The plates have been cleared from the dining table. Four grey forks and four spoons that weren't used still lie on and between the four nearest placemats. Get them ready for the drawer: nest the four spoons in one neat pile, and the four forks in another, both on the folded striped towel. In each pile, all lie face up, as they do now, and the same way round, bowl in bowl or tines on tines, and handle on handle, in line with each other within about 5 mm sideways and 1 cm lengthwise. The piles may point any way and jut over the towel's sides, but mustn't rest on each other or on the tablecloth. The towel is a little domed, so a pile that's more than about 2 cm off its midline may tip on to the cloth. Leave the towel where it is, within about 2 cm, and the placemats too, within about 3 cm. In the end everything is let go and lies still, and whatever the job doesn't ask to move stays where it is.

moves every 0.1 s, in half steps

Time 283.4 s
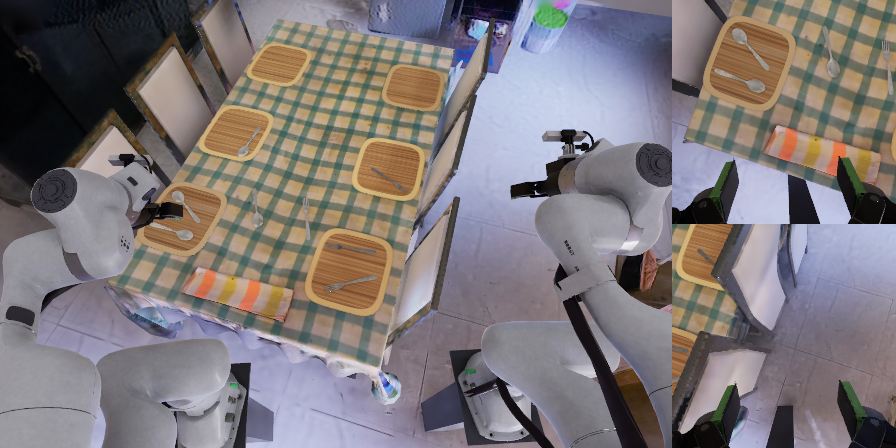C560 R612690381495587548600502508087e609648231 L392694365498590545600499507087e419646219

R492500509500500498460
R484498520499500496460
R461496548499498496460
R440494577497496495467
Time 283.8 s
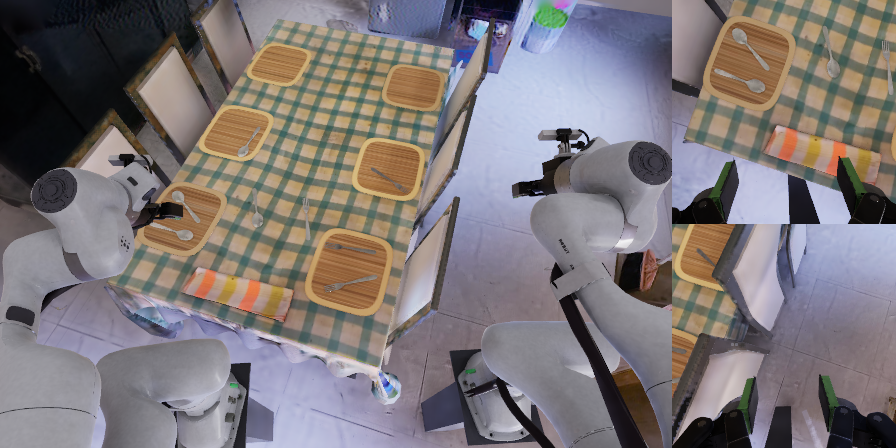C560 R610690383496587549600500509052e609645234 L392694365498590545600499507087e419646219

R410494612494492499482
R389494639492490501492
R376502657487488502500
R372508665486486502500
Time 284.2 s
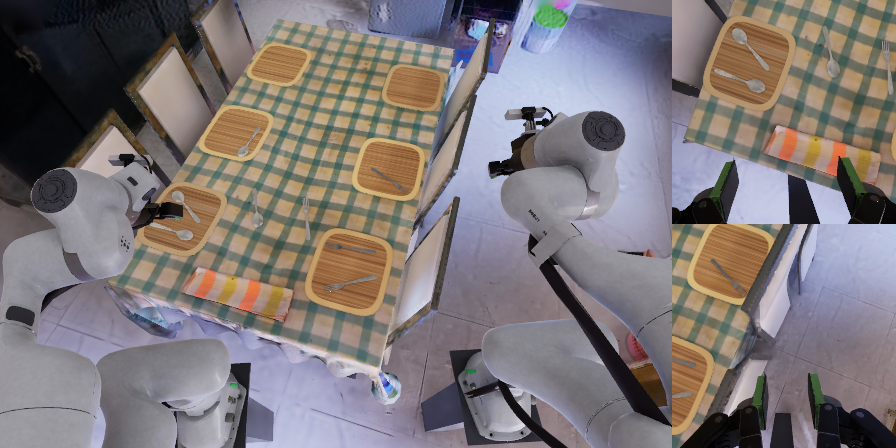C560 R596690400495588547599498515039e610632251 L392694365498590545600499507087e419646219

R370518668486486502500
R370524666487486504500
R371534663487484504500
R371542659487484502500
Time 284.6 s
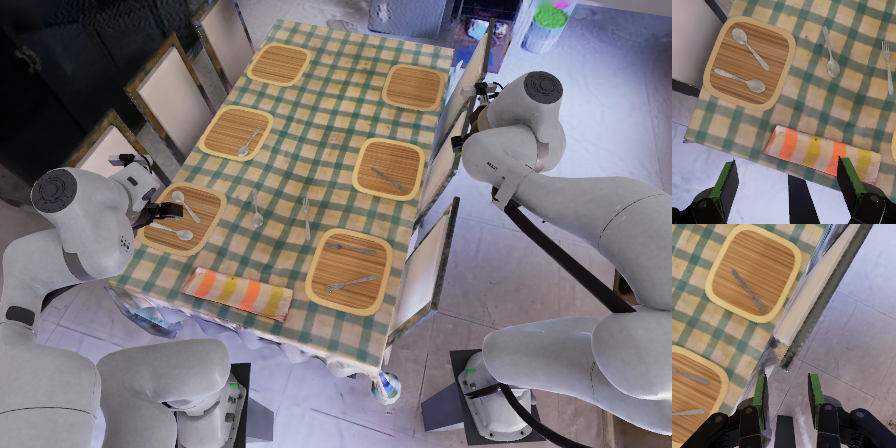C560 R578695422492591540597498523039e607621280 L392694365498590545600499507087e419646219

R372552653487482502500
R373562649487480502500
R376576641486476500500
R381588636486474500500
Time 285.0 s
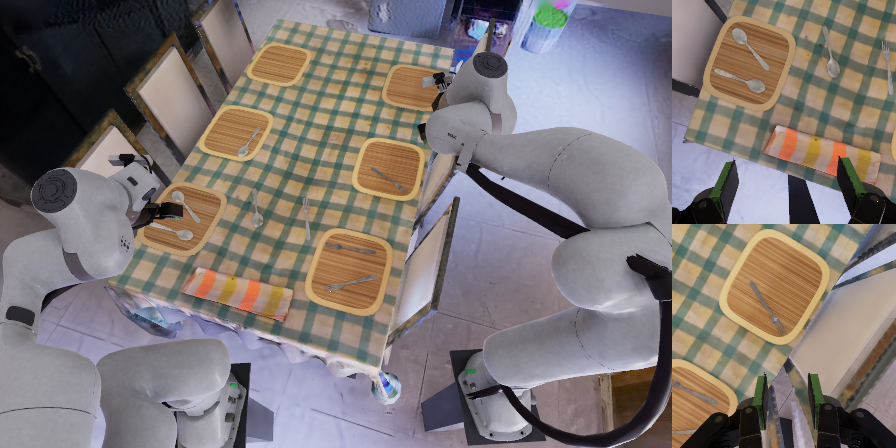C560 R561706441490594533594498533039e600621307 L392694365498590545600499507087e419646219

R387606627486472500500
R395618616484470497500
R406632602484468497500
R413640591483466495500
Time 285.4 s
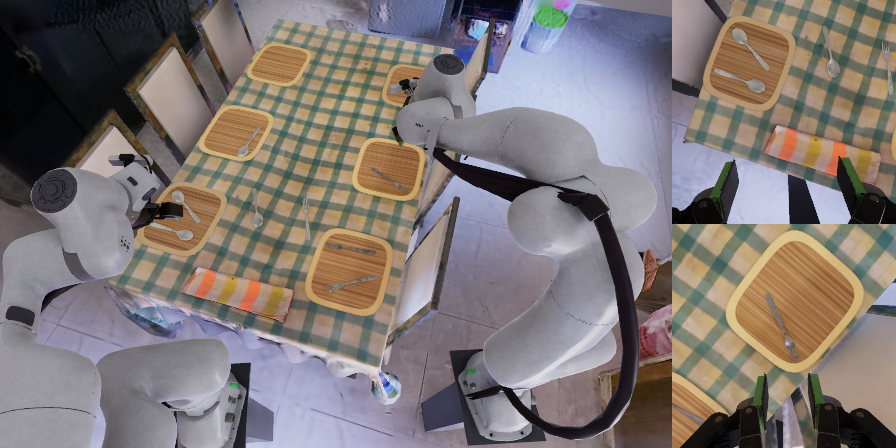C560 R547726456489596525588498547039e593631332 L392694365498590545600499507087e419646219

R428650575483466495500
R438658565483464493500
R457664551485464491500
R471666540486464489500
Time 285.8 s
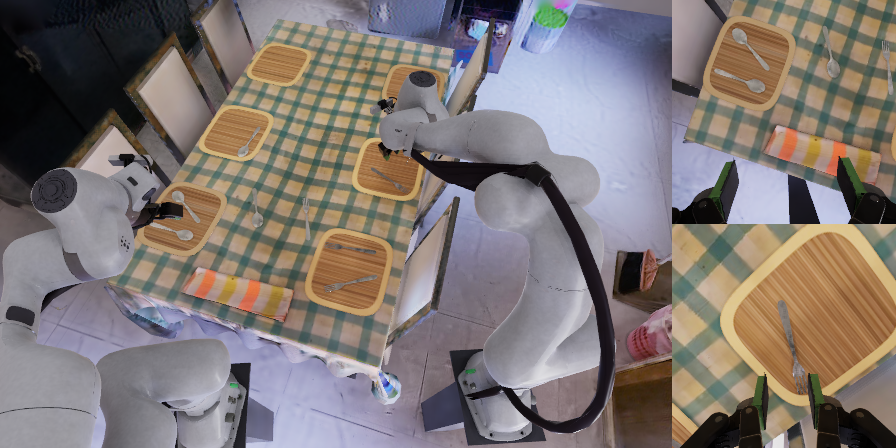C560 R540752463489598514578500562039e587645350 L392694365498590545600499507087e419646219

R487648528488466488500
R499630520490468488500
R504588515491474490500
R504554513495480493500
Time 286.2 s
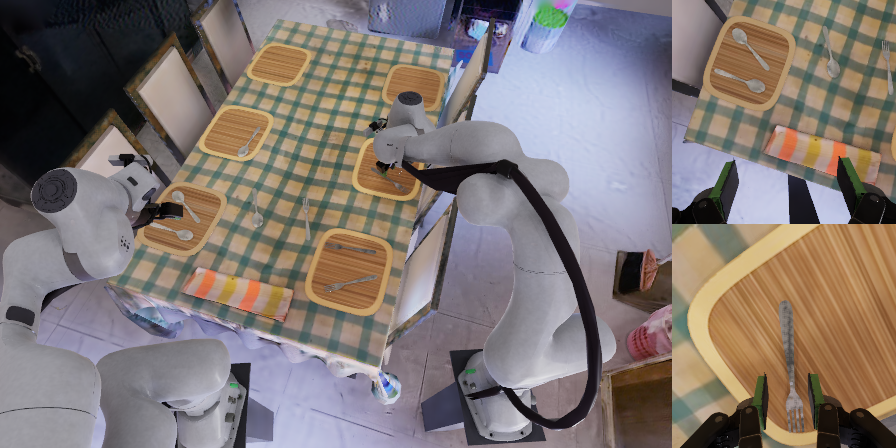C560 R540774464493599507569500573039e585658359 L392694365498590545600499507087e419646219

R502520511497488495500
R500498510498492498500
R501488508
R501488506
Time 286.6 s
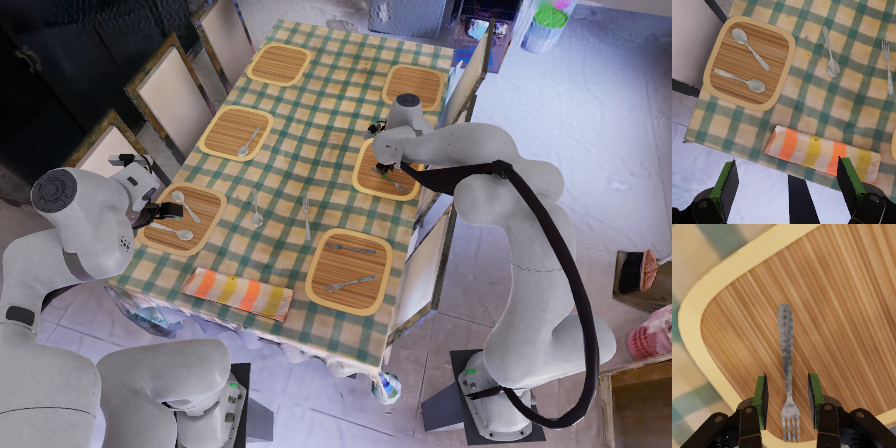C560 R540776465493600506567500575039e584661361 L392694365498590545600499507087e419646219

R501490504
R501492504
R502492502
R502492502
R502492502
R502492502
R502492502
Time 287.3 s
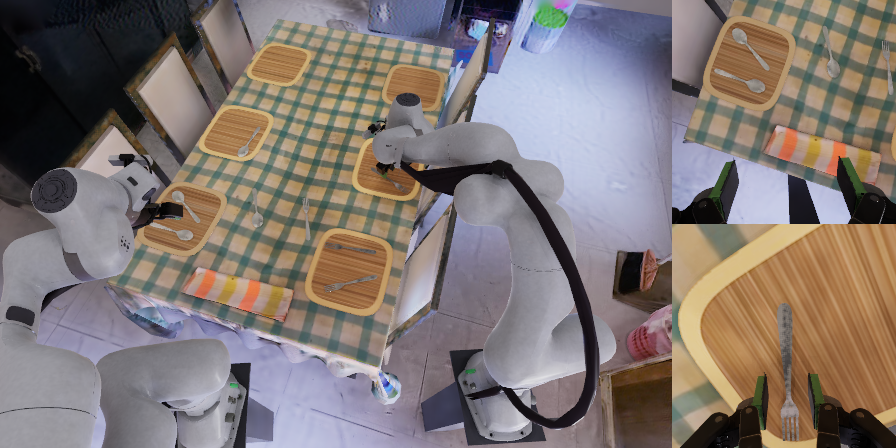C560 R540776465494600506566500575039e584661361 L392694365498590545600499507087e419646219

R499494504
R500496502
hold
hold
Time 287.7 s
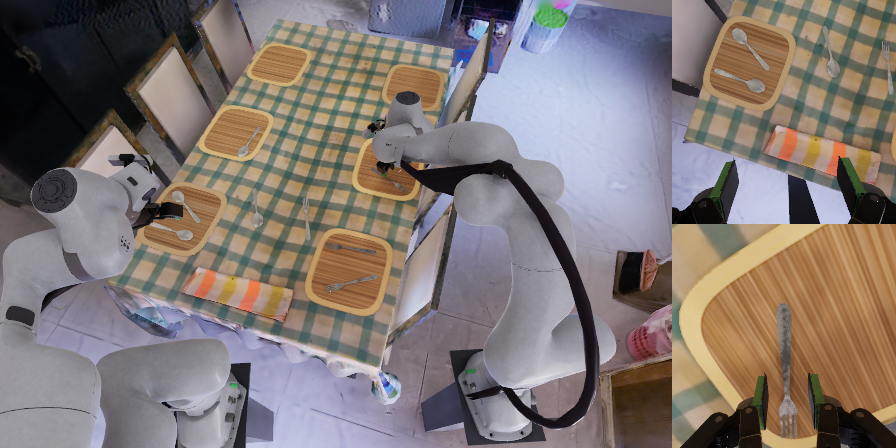C560 R540775465494600506566500576039e584661361 L392694365498590545600499507087e419646219

hold
R498504500500500500491
R498508500500500500491
R498518500500500500491
R498528498
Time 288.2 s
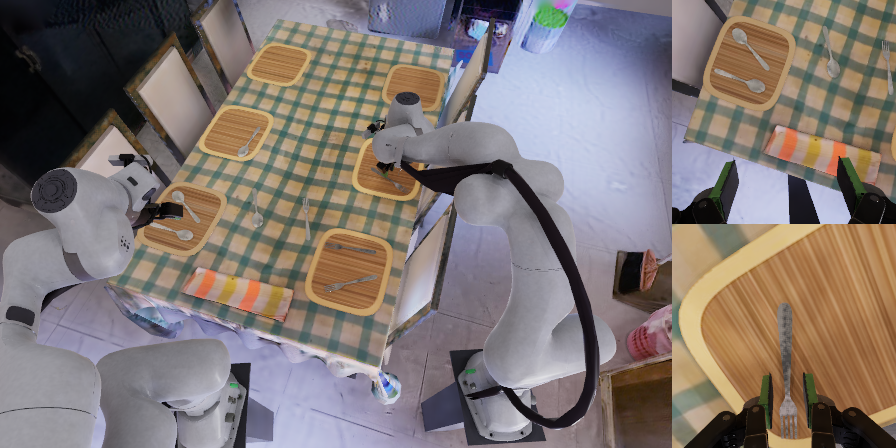C560 R540776465494600505565500576030e584661361 L392694365498590545600499507087e419646219

R498534500
R496538501
R495532505
R495524507
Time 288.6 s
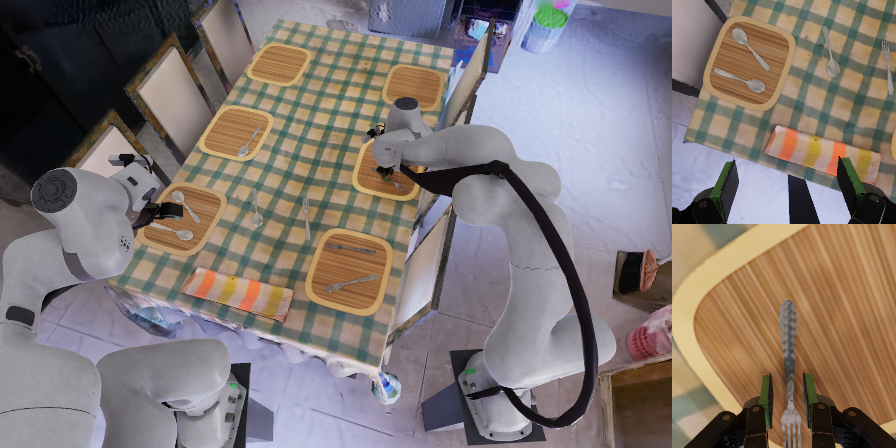C560 R540781464494600504565501576030e584663362 L392694365498590545600499507087e419646219

R494518509
R494514509
R494512509
R494512509
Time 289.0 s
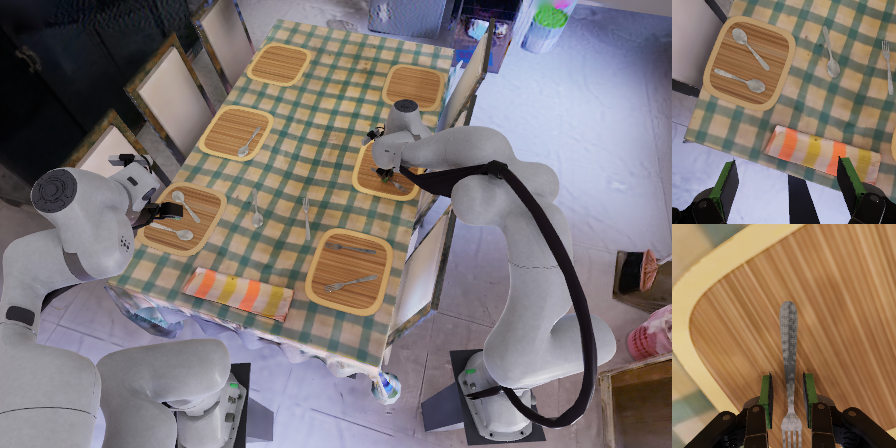C560 R540783464494600504565501576030e584664363 L392694365498590545600499507087e419646219

R494512509
R494512509
R494508509
R494506509
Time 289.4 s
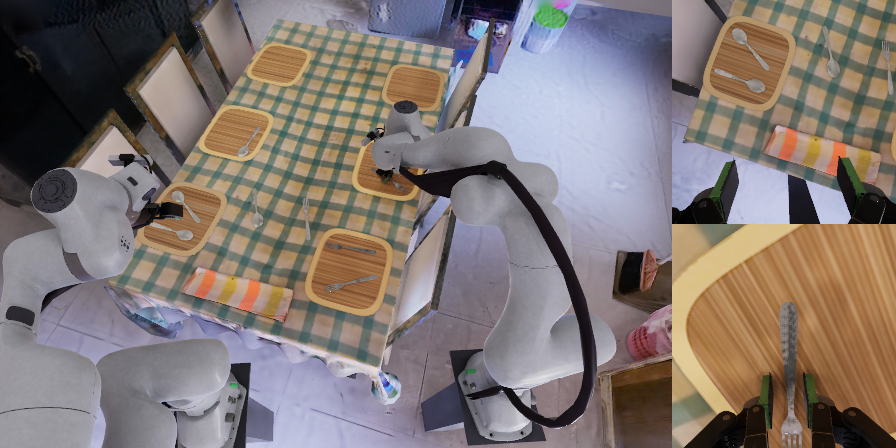C560 R540783464494600504565501576030e584665363 L392694365498590545600499507087e419646219

R494504509
R494504509
R494504509
R497504508
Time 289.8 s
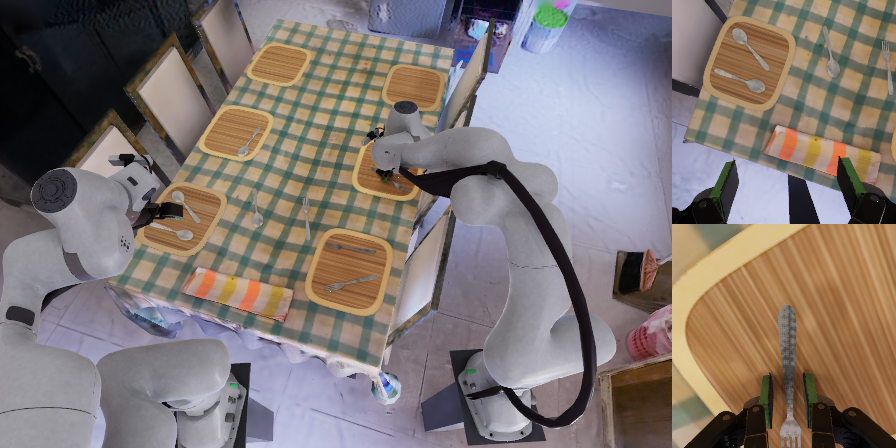C560 R540784465494600505565500576030e584665363 L392694365498590545600499507087e419646219

R497504504
hold
hold
hold
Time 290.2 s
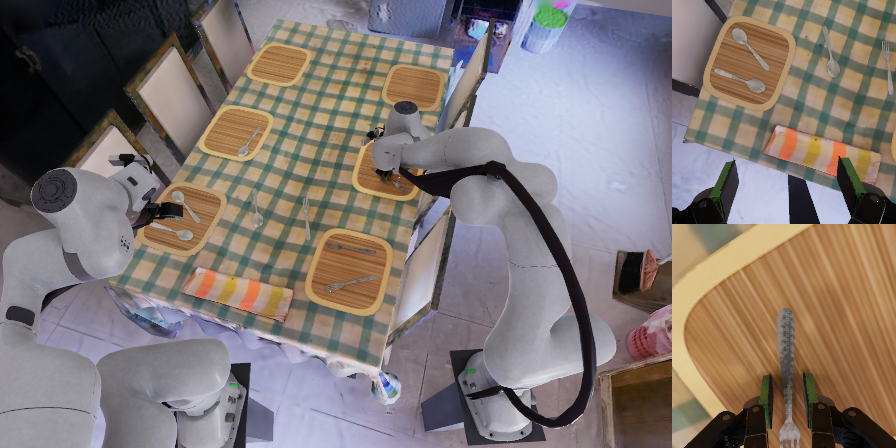C560 R540784465494600506565500576030e584665363 L392694365498590545600499507087e419646219

R498500500500502500470
R500500500500502500470
R500498500500502500470
R500500498500502500485
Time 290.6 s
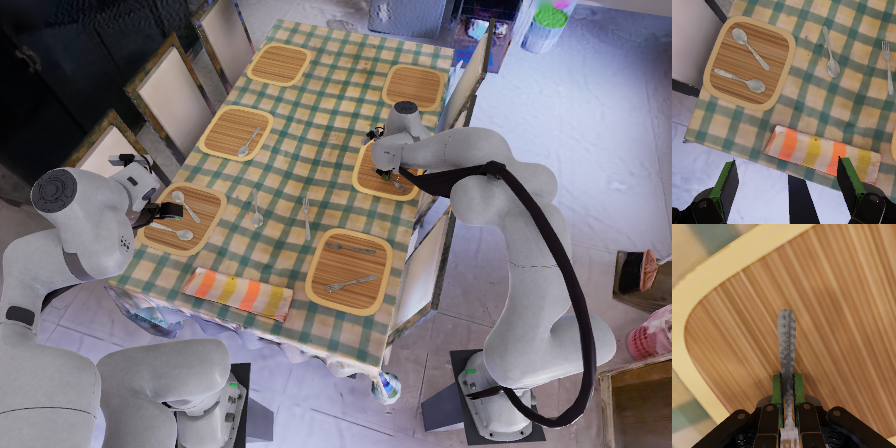C560 R540784465494600506565500576011e584665363 L392694365498590545600499507087e419646219

R500500498500502500488
R500498498500502500488
R500490498500502500488
R500480498
R489456484500496500490
R479432470500490500490
R451424429498472500490
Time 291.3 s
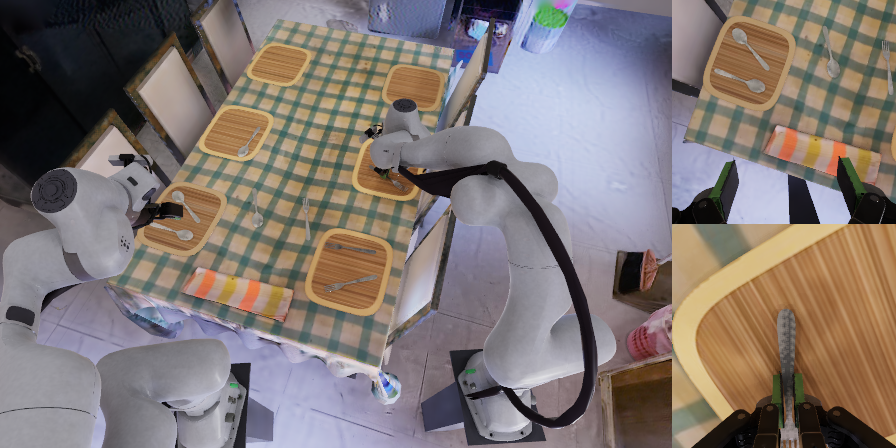C560 R536780466492599507563499578011e583663362 L392694365498590545600499507087e419646219

R434422389496456497490
R419436354497444495490
R417446336497438495490
R419458332497436495490
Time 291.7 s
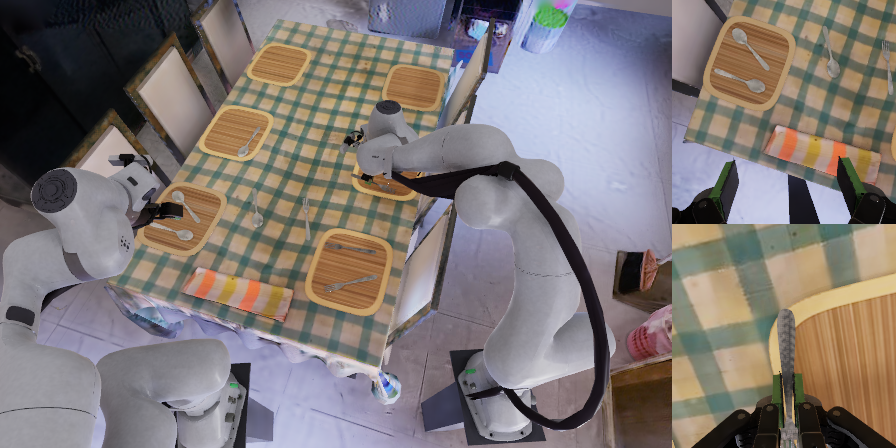C560 R520772449490599504539500592011e582655356 L392694365498590545600499507087e419646219

R423464335499436496490
R428470342501436496490
R427474345501436496490
R427476347503436496490
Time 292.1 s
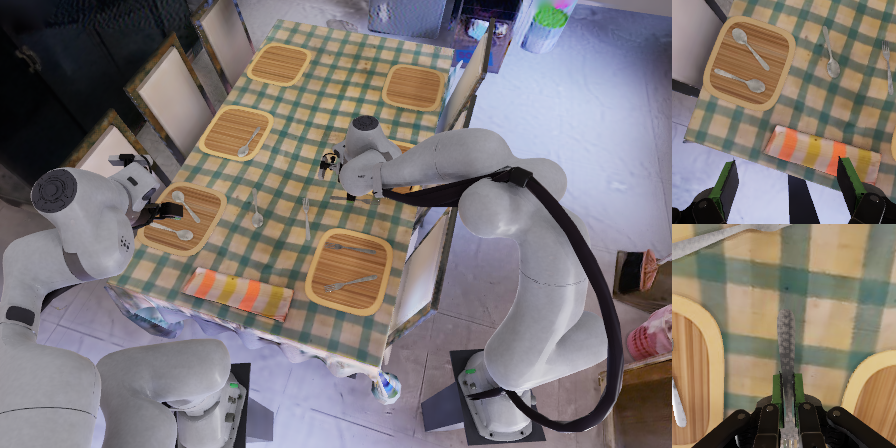C560 R504769427490600500507501600011e579647349 L392694365498590545600499507087e419646219

R426478349503436496490
R426480351503436496490
R426482353503436496490
R425484355502436498490
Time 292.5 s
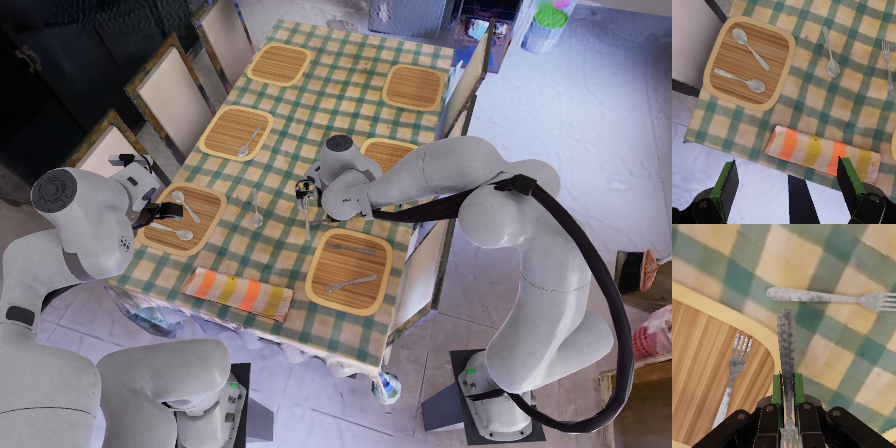C560 R488767406490599497473500596011e575644343 L392694365498590545600499507087e419646219

R425488357502436498490
R427490360503436496490
R426492362503436496490
R424494361501436496490
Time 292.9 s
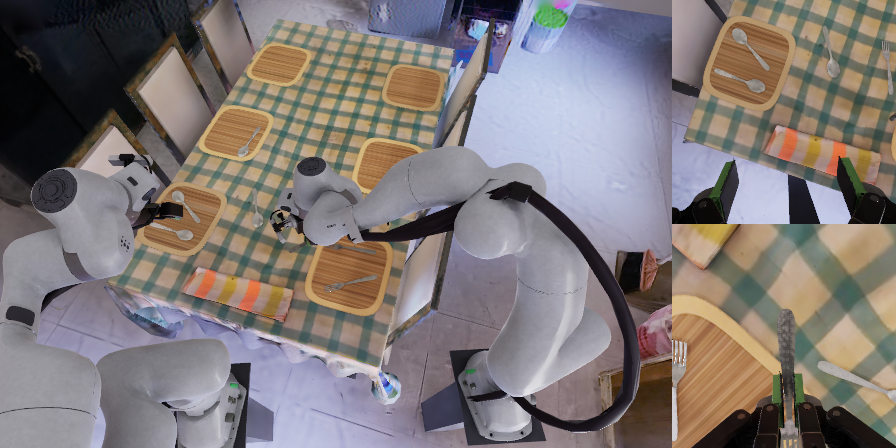C560 R472766385491599495443499582011e570644339 L392694365498590545600499507087e419646219

R424498363501436494490
R421506367501436494490
R415510370499436496490
R410516373499438496490
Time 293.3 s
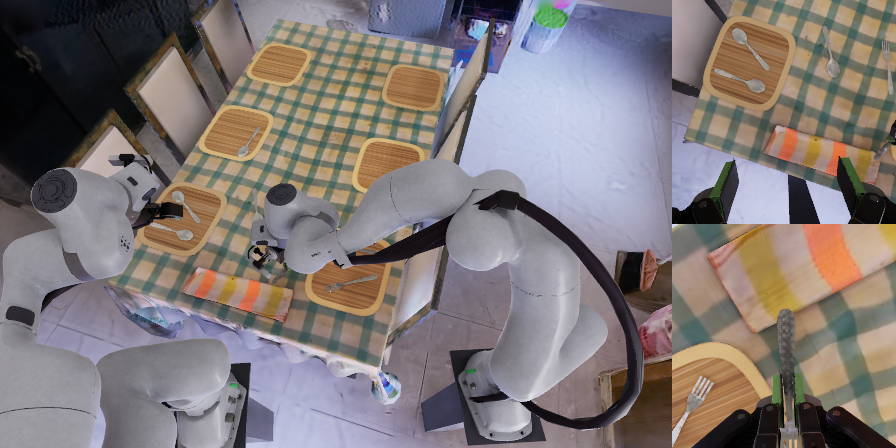C560 R458766363493600494419498559011e563646336 L392694365498590545600499507087e419646219

R407520377499438496490
R417524392499444496490
R426528408499452496490
R452530439499466496490
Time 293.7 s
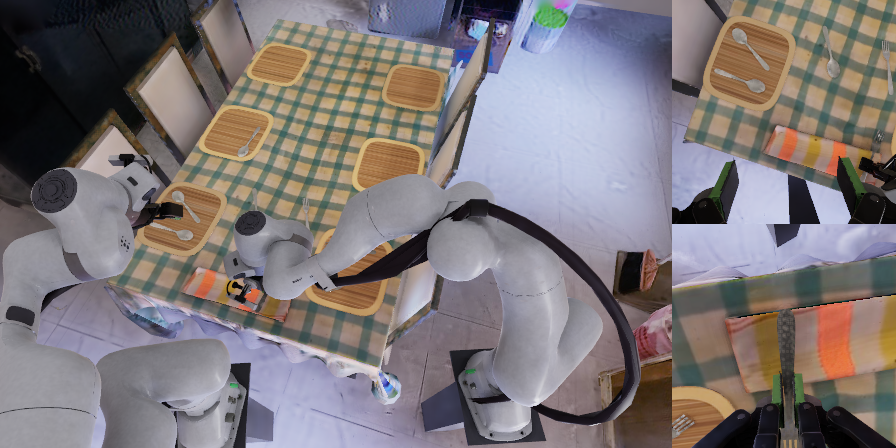C560 R444769346495600493406498535011e555652334 L392694365498590545600499507087e419646219

R472528465499476496490
R490520486499486496490
R501510496499492496490
R506502499499494494490
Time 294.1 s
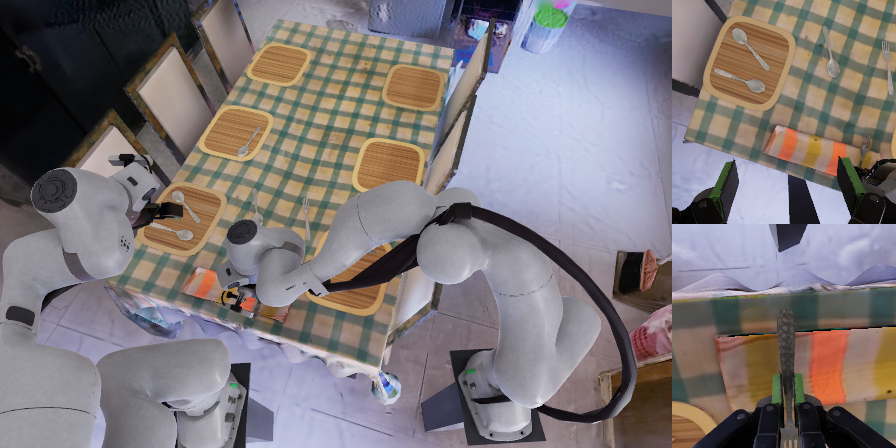C560 R441772343495600492404498529011e551656334 L392694365498590545600499507087e419646219

R509498497499496494490
R511496498499496494490
R509498495
R509500493
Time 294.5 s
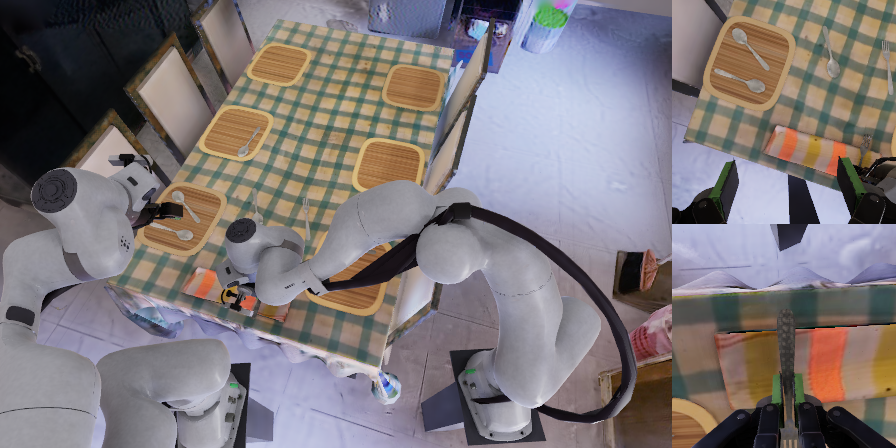C560 R441772344496600492404498528011e551656334 L392694365498590545600499507087e419646219

R510500491
R510500491
R510500491
R510500491
R510500491
R507500493
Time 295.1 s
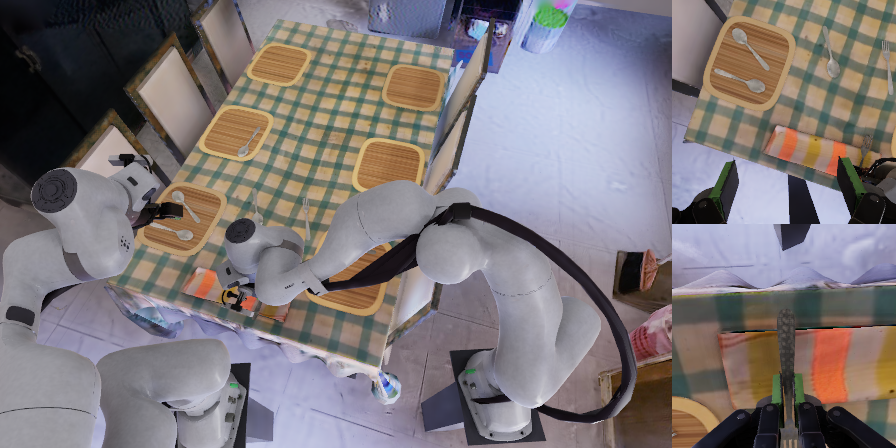C560 R442772343497600492404500527011e551656334 L392694365498590545600499507087e419646219

R503500494
R503498496
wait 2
R501502496
R499506494
R498518489
